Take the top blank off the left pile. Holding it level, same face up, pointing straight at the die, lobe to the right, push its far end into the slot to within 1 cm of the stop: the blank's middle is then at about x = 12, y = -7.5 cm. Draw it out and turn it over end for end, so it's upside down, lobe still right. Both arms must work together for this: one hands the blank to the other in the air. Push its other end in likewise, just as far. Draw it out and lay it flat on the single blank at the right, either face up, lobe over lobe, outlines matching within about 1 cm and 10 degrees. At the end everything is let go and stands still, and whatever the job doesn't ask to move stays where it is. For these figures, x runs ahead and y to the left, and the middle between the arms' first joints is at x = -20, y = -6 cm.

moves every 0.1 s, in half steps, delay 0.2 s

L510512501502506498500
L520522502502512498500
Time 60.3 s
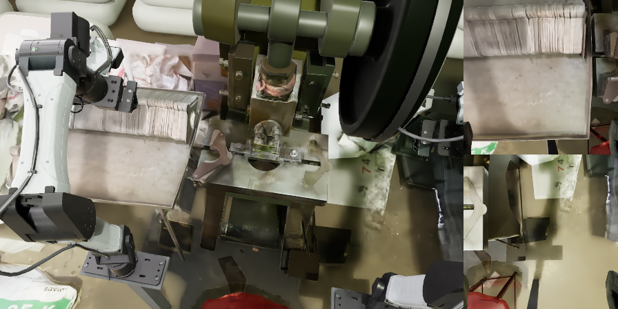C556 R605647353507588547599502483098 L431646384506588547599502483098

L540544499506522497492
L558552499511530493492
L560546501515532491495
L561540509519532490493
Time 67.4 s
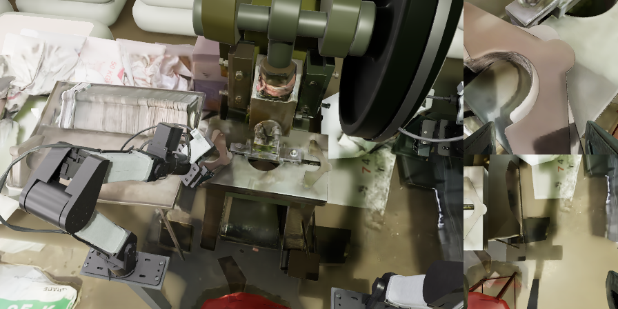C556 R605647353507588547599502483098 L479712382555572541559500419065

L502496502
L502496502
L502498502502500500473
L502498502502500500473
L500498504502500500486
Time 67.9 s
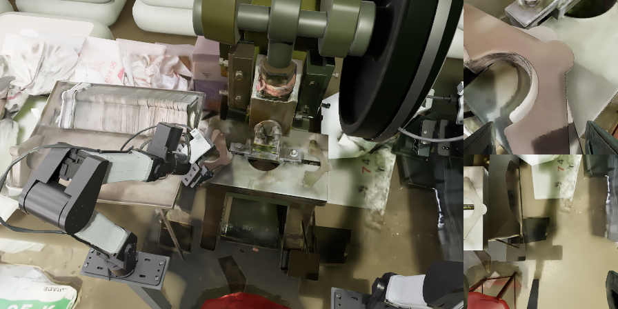C556 R605647353507588547599502483098 L480712382556572541559500419052

L500498504502500500494
L500498504502500500494
L500498504500498500494
L500498504500498500504
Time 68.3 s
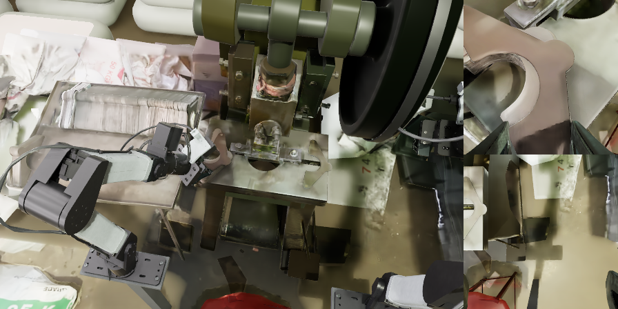C556 R605647353507588547599502483098 L480712382556572541558500419044

hold
L502496504
L503494506
L505488506
L507482509
L507480509
L507482507
L508486505
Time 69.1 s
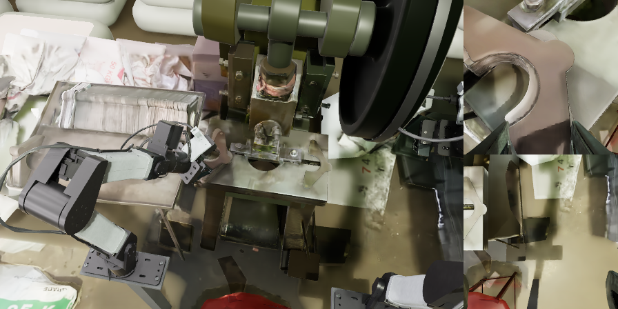C556 R605647353507588547599502483098 L480711383555573541559501419044

L506490503
L506490503
L506490503
L506490503
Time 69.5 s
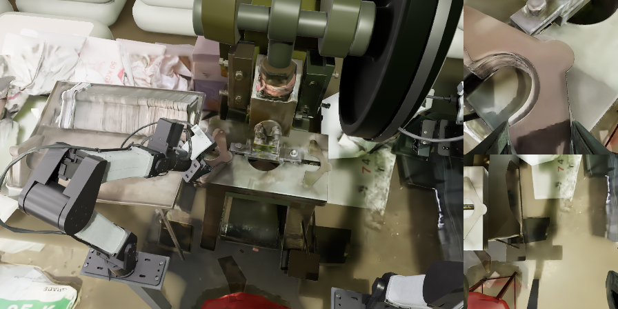C556 R605647353507588547599502483098 L480710383555573540559501419044

L506490503
L504492502
L502496502
hold
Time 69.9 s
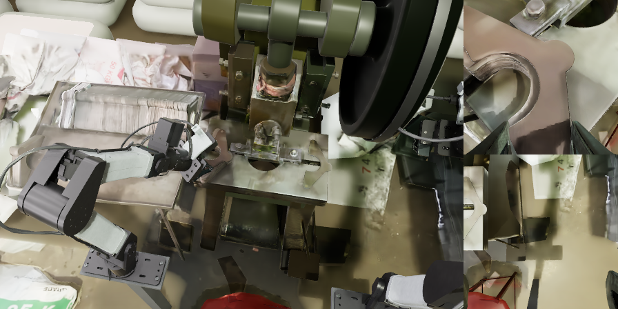C556 R605647353507588547599502483098 L480709383555573541559500419044

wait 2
L500494502
L500490502
L498482500
L492476495
L486480481500496500500
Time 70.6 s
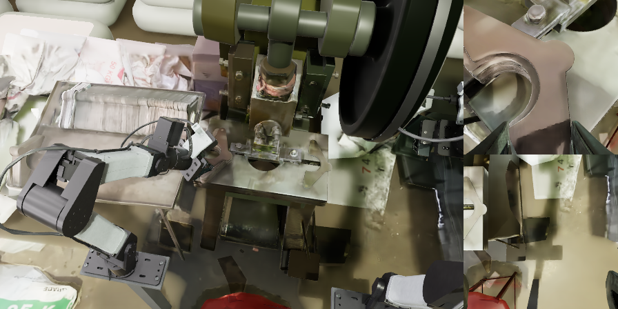C556 R605647353507588547599502483098 L481708384556572542559501420044

L482488472498492502500
L482502472496492502500
L481524466490490505500
L481538462488488505500
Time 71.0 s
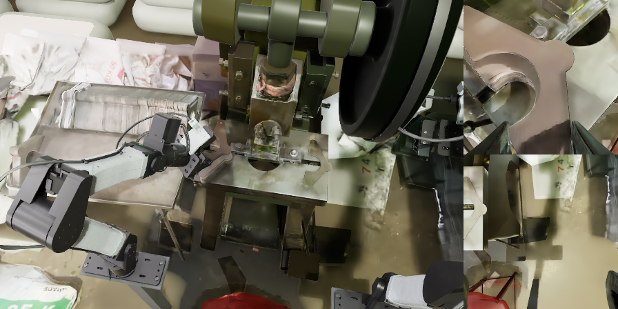C556 R605647353507588547599502483098 L480700383556568547561504421044

L481536462490488505500
L481530466492488505500
L482524476494490503500
L484524477494490503500
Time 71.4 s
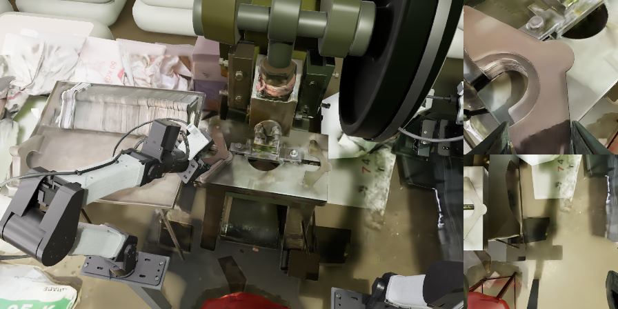C556 R605647353507588547599502483098 L479702379554570548565502424044

L482528474492490503500
L486526477492492503500
L487526483494494505500
L489526487494496505500
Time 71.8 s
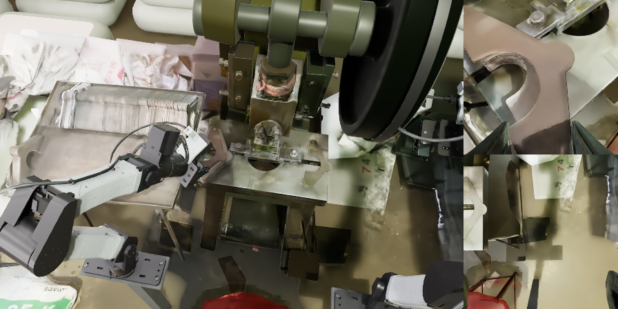C556 R605647353507588547599502483098 L478702377552569550568502426044

L489526487494498505500
L487526487494498505500
L489526487494498505500
L491522489494498503500
